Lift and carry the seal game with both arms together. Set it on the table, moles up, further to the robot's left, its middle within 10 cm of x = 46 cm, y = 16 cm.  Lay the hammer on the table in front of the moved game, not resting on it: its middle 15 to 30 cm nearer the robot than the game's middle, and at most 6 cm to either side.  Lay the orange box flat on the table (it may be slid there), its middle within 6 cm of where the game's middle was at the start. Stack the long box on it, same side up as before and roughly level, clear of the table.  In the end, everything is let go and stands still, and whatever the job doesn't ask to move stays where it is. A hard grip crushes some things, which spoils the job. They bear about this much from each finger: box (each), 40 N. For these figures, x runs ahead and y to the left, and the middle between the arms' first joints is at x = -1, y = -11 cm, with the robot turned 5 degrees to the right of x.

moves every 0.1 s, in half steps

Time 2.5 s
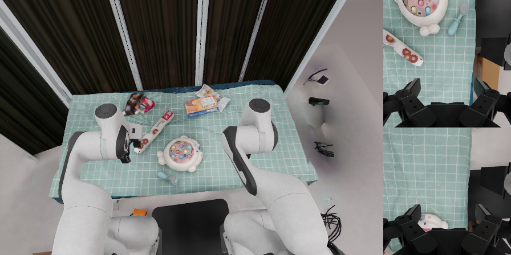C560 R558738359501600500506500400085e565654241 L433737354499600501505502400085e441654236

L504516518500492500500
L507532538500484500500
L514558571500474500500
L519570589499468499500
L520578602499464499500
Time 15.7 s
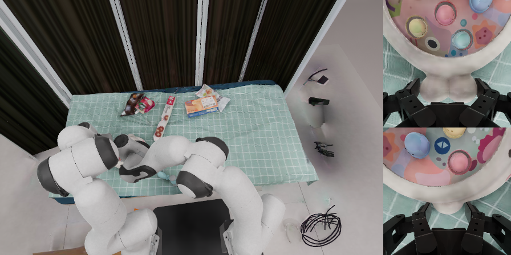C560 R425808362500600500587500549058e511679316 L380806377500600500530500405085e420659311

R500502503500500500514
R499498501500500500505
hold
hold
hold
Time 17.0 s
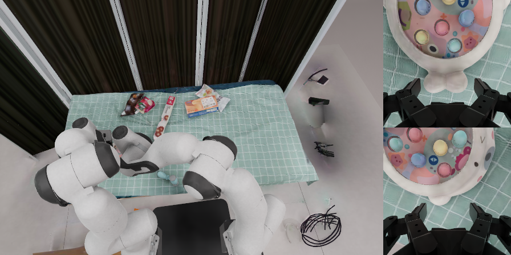C560 R429792367500600502588499547067e518671314 L383795376500600500527500404085e424653302

R585472587506508500500 L555448479499514499500
R592500600508508500500 L573468472497520497500
R589498597508506500500 L588484469497524497500
R587490595508506500500 L596500466499526496500
R588492596508508500500 L595502467500526497500
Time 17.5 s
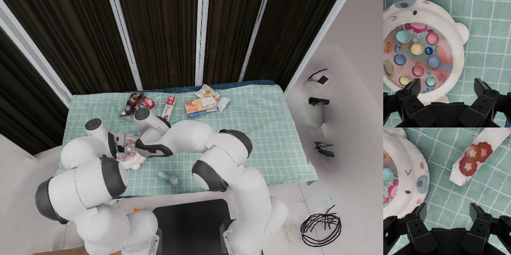C560 R452789393501600508591496540067e527668318 L404789369503600498506498400085e432648289

R591496599508508500500 L593498469500526497500
R588496596508506500500 L593498469500526497500
R584494597508506500517 L593500469501524496479
R585496599508508500517 L593500469501524496479
R585498602508508500515 L595500467499526496482
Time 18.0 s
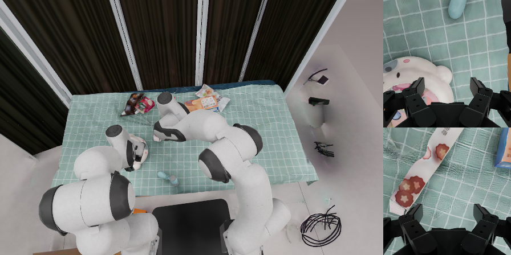C560 R474787416502599514594493533079e533668324 L426790362505600497485498401073e438646281

R585496602508506500506 L595498470499526496491
R585496599508506500500 L595498470500524494500
R585496599508508500500 L595500467501524496500
R585496602508508500500 L590508469501524496500
R584496603508506500500 L585514471501522496500
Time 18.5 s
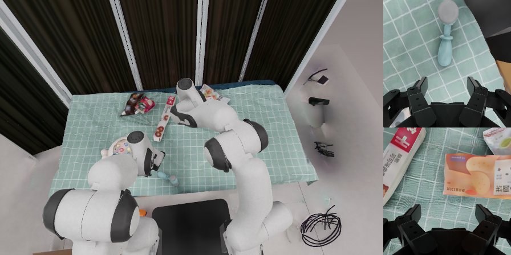C560 R497786443504598522596490526085e539673333 L451790353507600496462499408063e442646273

R579496596507506501500 L568524480500518494500
R575498589507506501500 L557530483500514497500
R554498565504504501500 L534536491500508497500
R537498548504504501500 L518538496500504500500
R511500520 L503522500
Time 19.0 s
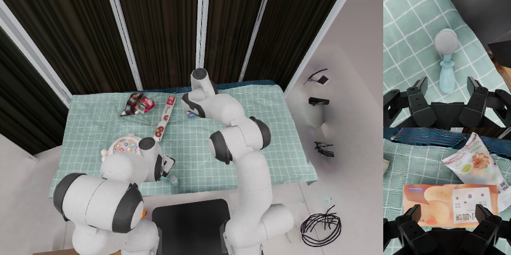C560 R515785463504596527597490520085e544681341 L463797349509599495452500412063e444647281

R501500507 L501506501
L503494503
hold
hold
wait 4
R497506517 L496518501
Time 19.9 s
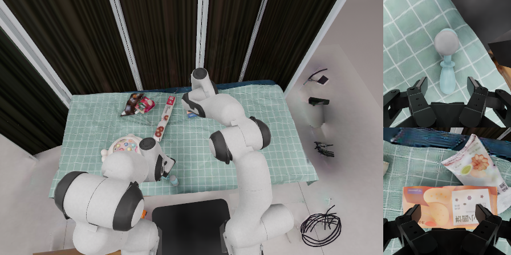C560 R515785463504596527597490520085e544682341 L463798349509599495452500412063e444647282

R494510534500500497500 L490534501
R490516552 L492542503
R487518558499502496500 L497534503501498499500
R489522554 L501520504
R490526547500502497500 L501520501
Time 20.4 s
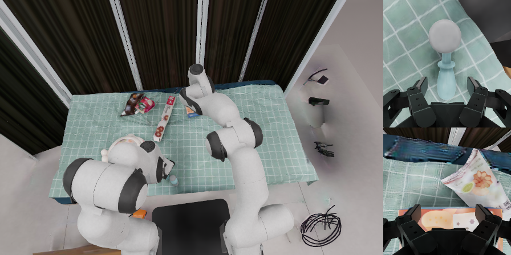C560 R512790476506596527597488519085e542696349 L462806349509599495453500412063e445649293

R494530531 L500512503500500500460
R496530518 L500506503500500500460
R497528508 L500498503500500500460
R499526504 L499500499500500500460
R500524503 L499498499500500500460
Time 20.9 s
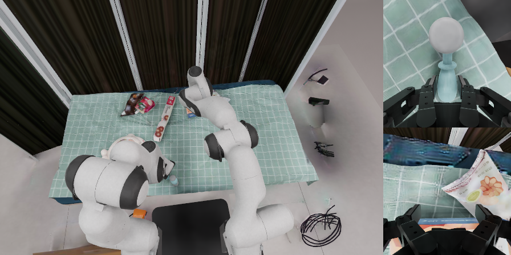C560 R512797479507596527597488519085e541706352 L462807350509599495453500412033e446650295

R500524503 L499498499500500500466
R500512503 L499500499500500500472
L499500499500500500472
R499496501 L499500501500500500472
hold
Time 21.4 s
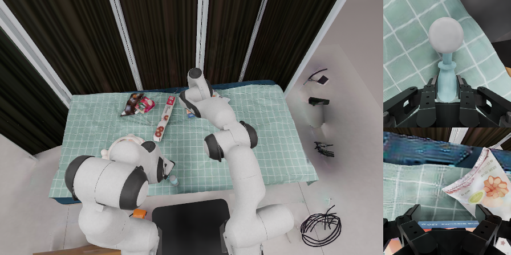C560 R512801479506596528598488519085e541707353 L462807350509599495453500412028e445649293

hold
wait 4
R503498492500502500500 L496476499
R504500482 L493450499500498500490
R507500470500506500500 L453432490500488500490
R507502467500508500500 L418436480500480500490
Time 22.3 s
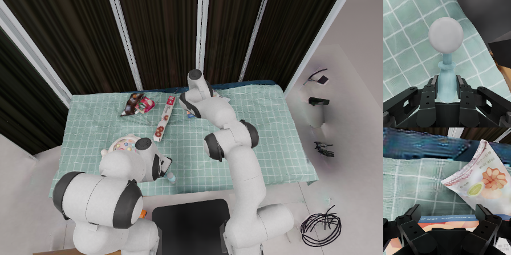C560 R513800475508596527598488515085e541702351 L457797349510599496458500409028e443647282

R511514452499514507500 L381470472501472501490
R513524439500518514500 L377494473501470501490
R515532419500520517500 L375508475499470501490
R512530408500522520500 L374506479500470500490
R505516404500524511500 L375502481500470500490
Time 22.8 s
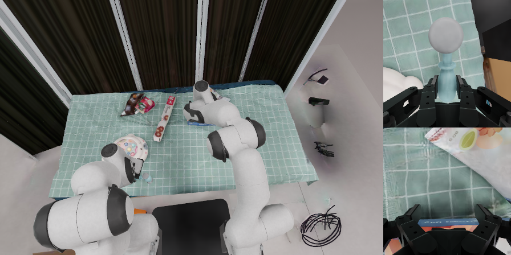C560 R516806458502597525600499497085e542688345 L424795343510599499486500401028e437646273

R503504404501526504500 L377504476500472500490
R494498407501526499500 L397526482500476500490
R488498407500526500500 L417546488500480500490
R493502408500526500500 L460554494500490500490
R491500410501526499500 L487542501
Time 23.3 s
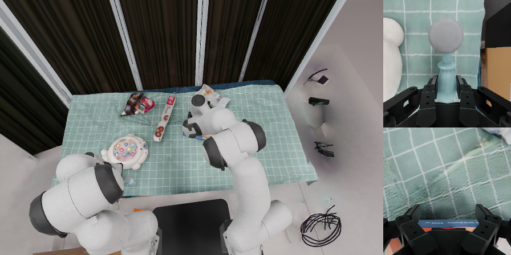C560 R515806437506597524597500475085e538676335 L403803338510599500503500400028e431647284

R481500408501526499500 L504524507
R474500410500528500500 L500522503
R473500414501526501500 L497514500500500500528
R473500417503526500500 L499504501500500500528
R466500415501526499500 L501498501500500500528
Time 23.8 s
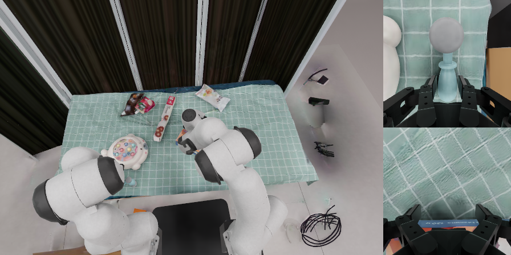C560 R508806412513597522586500449085e530668321 L403807339511599501503500400039e429649291

R459498417500526500500 L503498500500500500520
R459498425500524500500 L501500499500500500512
R463498435500522500500
R472500452500518500500
R476500465500512500500
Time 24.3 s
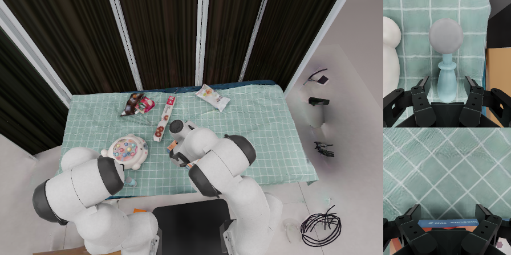C560 R498806396517597519574500433085e525665312 L404807339511599500503500400055e430649291

R490500482500506500500
R499500493
hold
hold
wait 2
R500486497 L501476501
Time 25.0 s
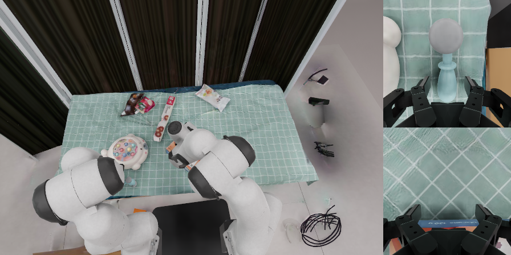C560 R497806394518597519573500432085e525664310 L404807339510599501503500400055e430648288

R500472497 L501450501
R510456496499496499500 L503414503500496500500
R517452494499494499500 L501396504
R528450491497492500500 L524414541496484501500
R534446489494490500500 L545438576493472501500
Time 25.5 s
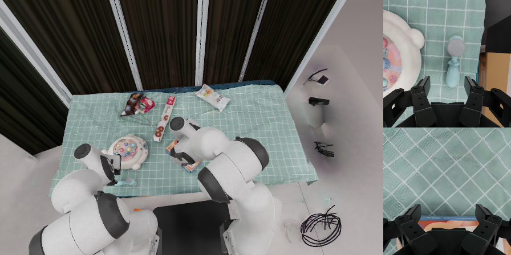C560 R501795393517597518576499435085e533658306 L407786345510600502512501401055e437646266

R552454484492484500500 L561480609492466503500
R566466481490478501500 L561498614494462503500
R573478477492476503500 L557506613496462504500
R573478477492476503500 L558504612497462503500
R569474479493474504500 L560500616496460501500
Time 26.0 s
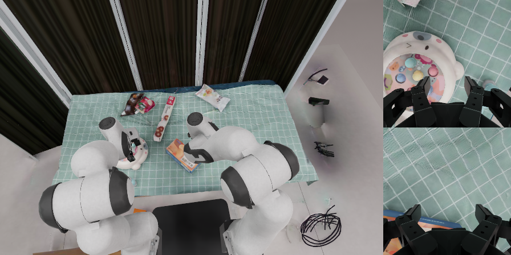C560 R518786388512598513588495453085e549651300 L423784374507600501546498411055e437647285

R572476476492474503500 L557502613494460503500
R573478477492476503500 L557502613496462504513
R572478476492476503500 L558502614496462504513
R572478479492474506500 L557502613496462504510
R575478476492474506500 L555502614496462504500
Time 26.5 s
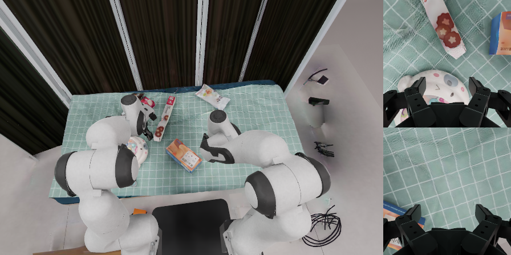C560 R537780382507600507597495475085e564647291 L440784403504600501575497434068e437654306

R573478477493476504500 L557502616496460504500
R572476479493474504500 L557502613496460504500
R566478479493476504500 L554502616497462506500
R562482480493480504500 L555504614497462506500
R552484484496482504500 L547530597497468506500
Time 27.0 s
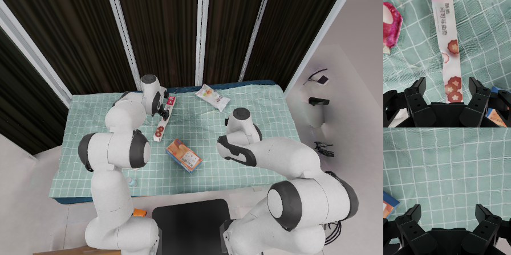C560 R554775377502600502600498496085e577647281 L456785432501600501593499464068e441667326

R544488487497484503500 L536554583499472504500
R537490489497488503500 L514564545499484501500
R530492490497490503500 L501554521
R514494497499494501500 L494522503
R506498500 L496504501
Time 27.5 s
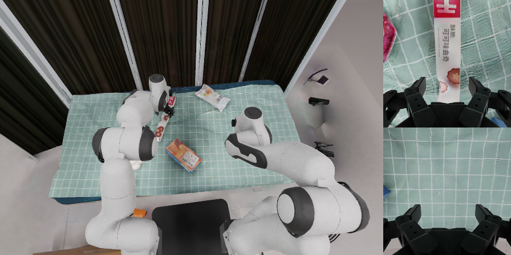C560 R561773375499600500600501505085e582648276 L460797440501600500596499474068e445678336

hold
hold
L496502499
L496502499
hold
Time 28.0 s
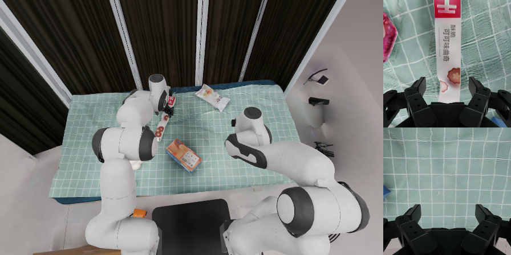C560 R561773374500600500600500505085e582648276 L459796440500600500596500474068e445678336

hold
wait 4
L500520497
L501538493
L501546496
L501536499
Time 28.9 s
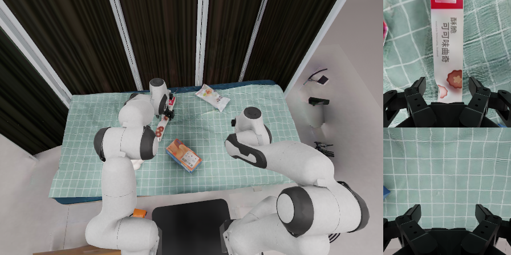C560 R561773375500600500600500505085e582648276 L459804439501600499596499473068e445681338

L500520503
L500518503
L500512503501498501460
L501504501501498501460
L501496501501500501460
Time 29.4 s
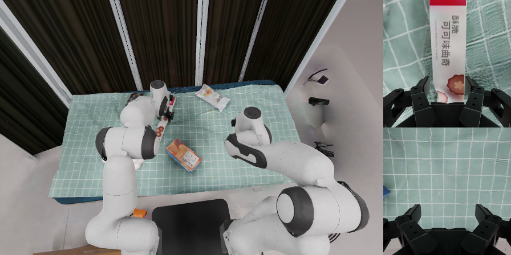C560 R561773375500600500600500505085e582648276 L459807439500600500597500474056e445683339

L500496500500500500460
L499500499500500500460
L499500499500500500461
L500502497500500500468
L500502497500500500468
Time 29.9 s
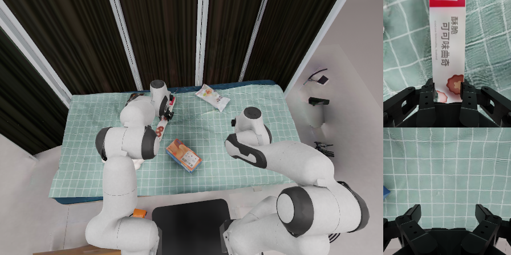C560 R561773375500600500600500505085e582648276 L459806440500600500597500474032e445682338

L501502499500500500468
L501502499
L500478500
L500456500
L507420487500494500490
L514400472500488500490
L532424436500476500490
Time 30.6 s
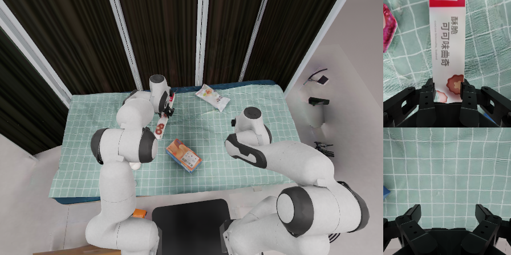C560 R561773375500600500600500505085e582648276 L462791435500600500598500481032e446673331

L544454411500466500490
L551484395500462500490
L552488397501460501490
L549484399501460501490
L552484399503460500490
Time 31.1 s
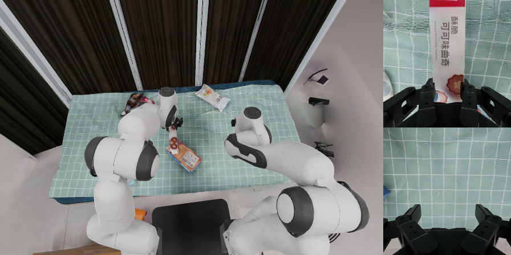C560 R561773375500600500600500505085e582648276 L475787408500600499599500517032e450659314

L552486399503458500490
L551486398503458500490
L549490402501460501490
L548492404503462500490
L537516426503470500490
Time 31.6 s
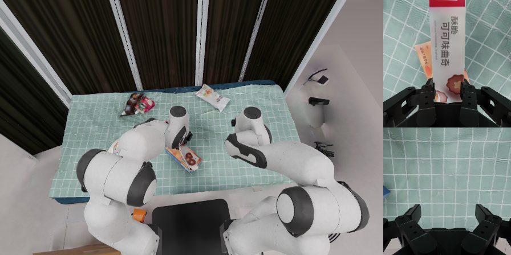C560 R561773375500600500600500505085e582648276 L487785384500600499587501549032e450651299

L528536446503478500490
L513542482500488500490
L507530501
L503516511
L501512507
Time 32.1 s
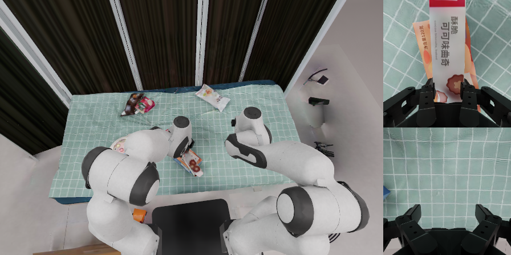C560 R561773375500600500600500505085e582648276 L490794377500600499582501557032e453652300

L501508507501500499527
L501500507501500499527
L501498507500500500527
L501500504500500500520
L501498504500500500512
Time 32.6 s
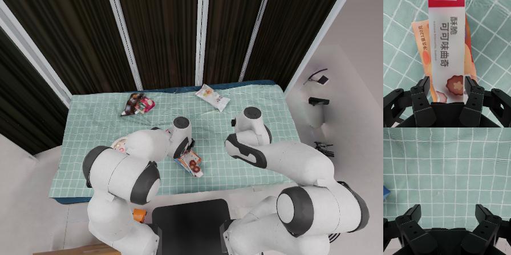C560 R561773375500600500600500505085e582648276 L490795377500600500582500557056e453653301

L501498504
L501498504
hold
hold
hold
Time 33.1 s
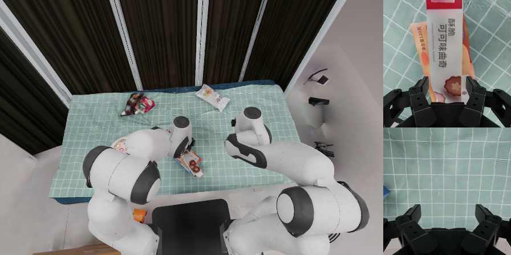C560 R561773375500600500600500505085e582648276 L491795377500600500582500557060e453652300

L500480500
L500460500
L499426499
L499410496
L500408497
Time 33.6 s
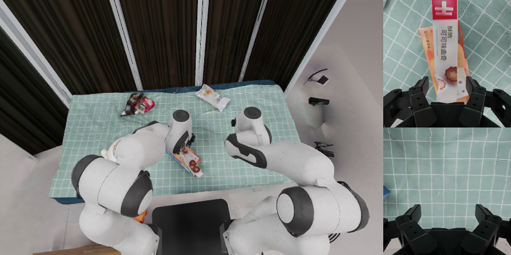C560 R561773375500600500600500505085e582648276 L491780378500600500582500557060e449649292

L500414497
L500436497
L500452497
L500480497
L501496499
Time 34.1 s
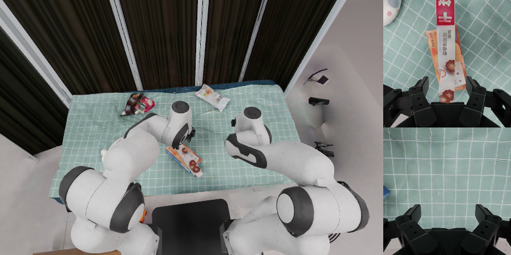C560 R561773375500600500600500505085e582648276 L490767377500600500582500557060e445647284

hold
hold
hold
hold
hold
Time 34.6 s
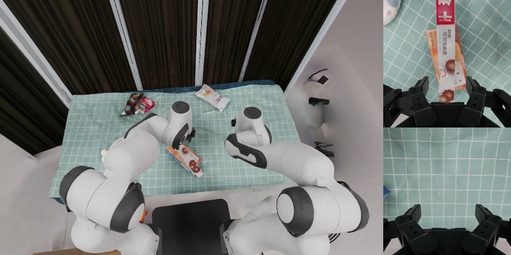C560 R561773375500600500600500505085e582648276 L491767377500600500582500557060e445647284

hold
hold
hold
hold
hold
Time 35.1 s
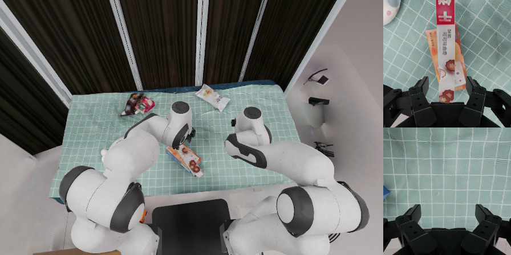C560 R561773375500600500600500505085e582648276 L491767377500600500582500557060e445647284

hold
hold
hold
hold
hold
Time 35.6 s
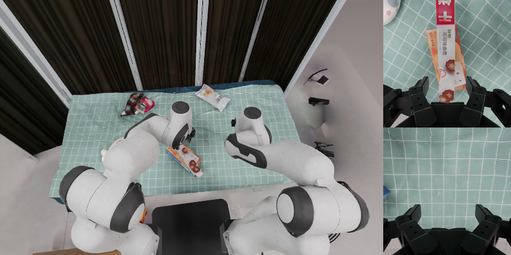C560 R561773375500600500600500505085e582648276 L491767377500600500582500557060e445647284

done
